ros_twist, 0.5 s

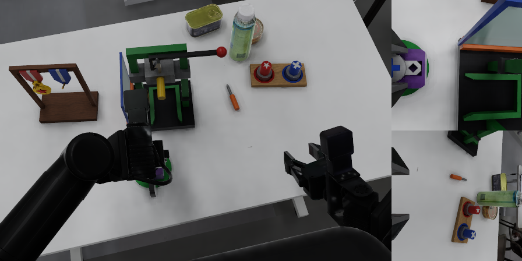R 376 -235 117, 75 13 -64, 17 -98 0, 52. L 438 93 61, 27 -1 -96, -3 -100 0, 39. Camera 136 32 900, 39 -6 -92, -16 -99 0

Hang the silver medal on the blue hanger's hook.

right_twist: {linear: {x: 0.000, y: 0.000, z: 0.000}, angular: {x: 0.00, y: 0.00, z: 0.00}}
right_gripper: {position: 0.052}
left_twist: {linear: {x: 0.046, y: 0.075, z: 0.070}, angular: {x: -0.04, y: -0.55, z: -0.03}}
left_gripper: {position: 0.000}
